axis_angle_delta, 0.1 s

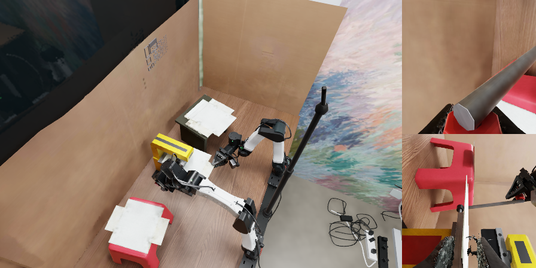R 343 -48 183, 30 95 0, 0 0 100, 18. L 513 218 334, 77 -3 -64, -64 1 -77, 29. Camera 106 617 1367, 26 -55 -79, -90 -43 0

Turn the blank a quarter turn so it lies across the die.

right position: 0.1 -0.1 0.0; rotation: 0.00 -0.03 -1.00 0.5; gripper: 5.4
left position: 0.0 0.0 0.0; gripper: 2.8
